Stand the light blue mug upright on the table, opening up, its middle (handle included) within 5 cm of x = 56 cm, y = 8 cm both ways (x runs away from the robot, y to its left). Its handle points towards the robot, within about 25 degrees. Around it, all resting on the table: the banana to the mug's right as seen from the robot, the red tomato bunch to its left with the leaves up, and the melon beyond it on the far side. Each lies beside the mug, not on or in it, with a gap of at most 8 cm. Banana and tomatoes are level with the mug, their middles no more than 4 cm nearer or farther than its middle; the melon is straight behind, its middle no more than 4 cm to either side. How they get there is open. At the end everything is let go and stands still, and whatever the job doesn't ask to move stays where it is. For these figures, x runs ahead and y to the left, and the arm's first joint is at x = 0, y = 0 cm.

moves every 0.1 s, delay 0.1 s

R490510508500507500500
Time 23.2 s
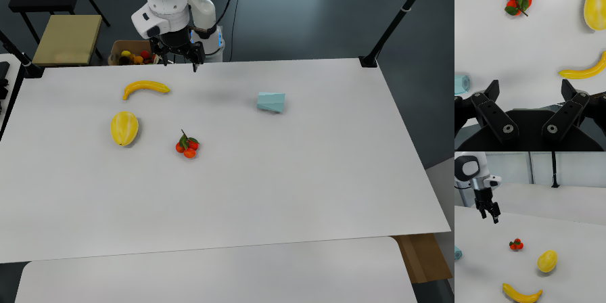C565 R471649389498600507403497524089e478583505

R480521515499514501500
R465537527498525501500
R454547537497532502500
R447553546496536502500
R446554551496538502500
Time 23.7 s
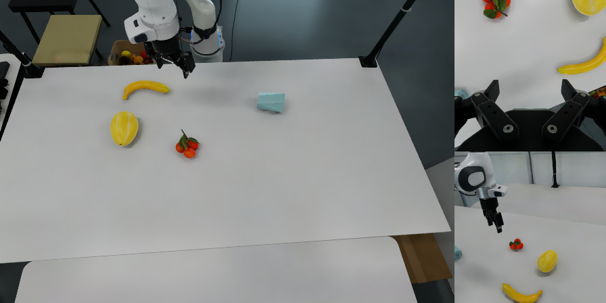C565 R461659394499600507411496546089e477582508

R447554553496538502500
R449554554496539503500
R450553553495539503500
R450553551495539503500
R452551549496538502500
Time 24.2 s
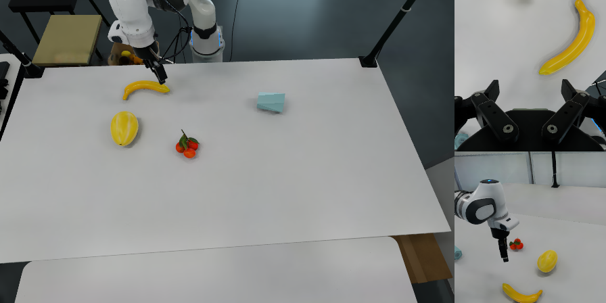C565 R441680410501600505443496582089e475581517

R453550548496537502500
R459543542497532502500
R465537536497528502500
R474527528497522502500
R480521521498517502500
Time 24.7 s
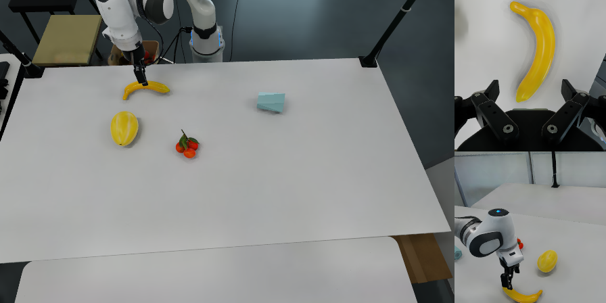C565 R424697425502600502482498598089e473580520

R487512513498511502500
R492506507499506502500
R495503504499503502500
R496501503
R497501503
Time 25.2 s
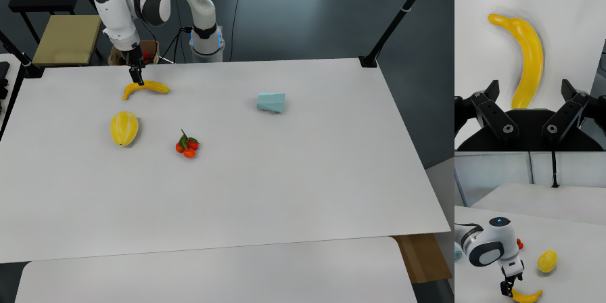C565 R421701428501600501493499600089e472580520

R497501503
R497501503
R498500503
R499499503
R500499502
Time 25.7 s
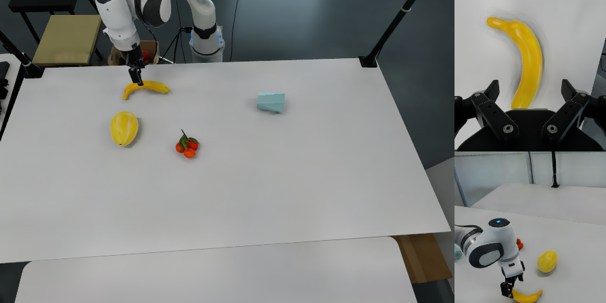C565 R420702429500600500494500600089e472580520

R501498501
R501498500
R501498500
hold
hold
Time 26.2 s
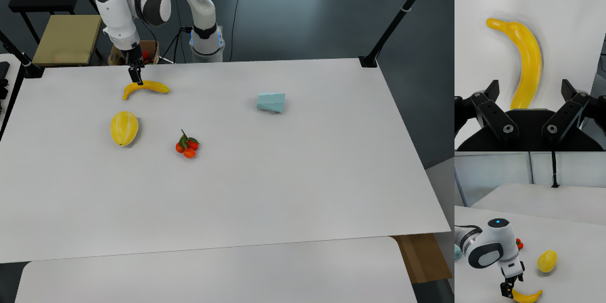C565 R420702429500600500494500600089e472580521

hold
hold
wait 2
R500512500500500500477
R500524499500500500477
R500532499500500500477
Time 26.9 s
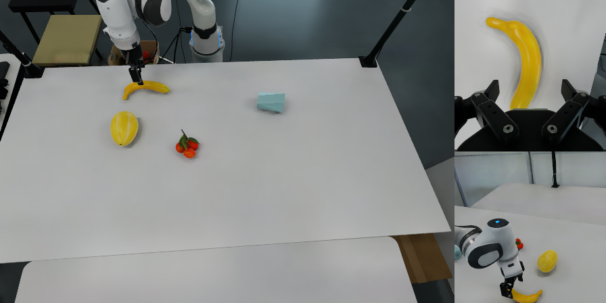C565 R420702429500600500494500600081e472580521

R499537498501500500493
R498534496
R498529495
R498519494
R499512494
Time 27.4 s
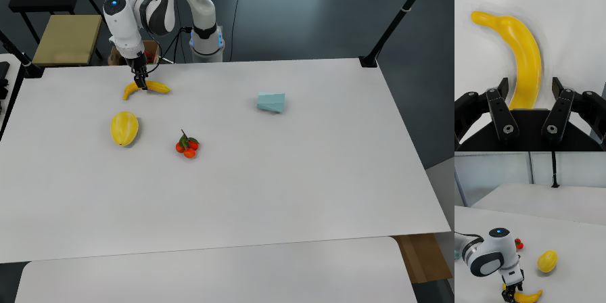C565 R421712430499600501493499600066e471581516

R499507494
R500504494
R500504494499501498460
R500504494499501498460
R500503495499501498460
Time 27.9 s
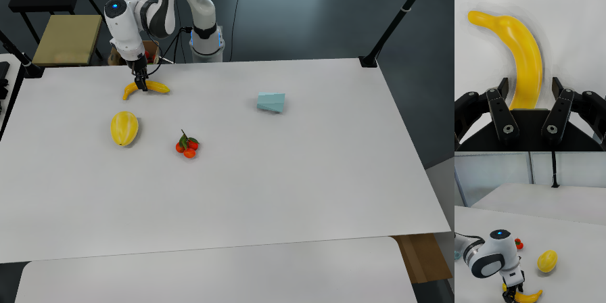C565 R420714430499600501494499600058e470581514

R499503496499500499460
R499502497500499499464
R499502498500498500466
R499502498501499500466
R499502499501499500466
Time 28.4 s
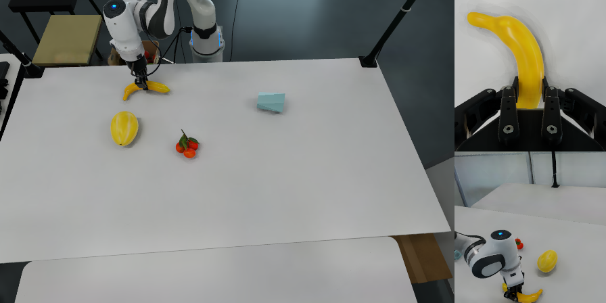C565 R421714429500600500495500600035e470582513

R499502500
R500502501
R501502502
R501502502
R501489502
R501476502
R501469502
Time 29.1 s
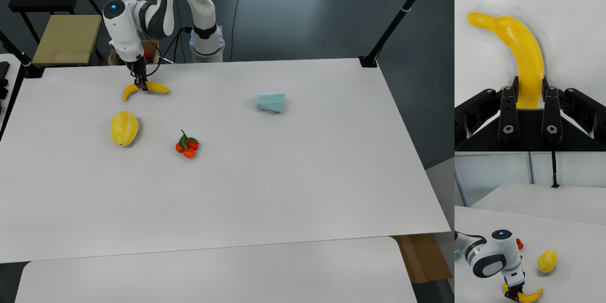C565 R420714428500600500494500600035e470582513

R501463502
R502467503
R503474505
R503481506
R503485507
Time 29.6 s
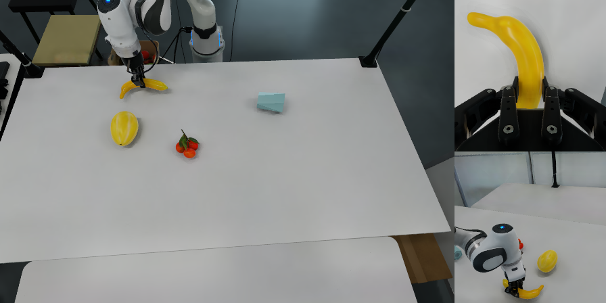C565 R419708427500600500494500600035e471581515

R503487507
R503487506
R502487506
R501490504
R501494503
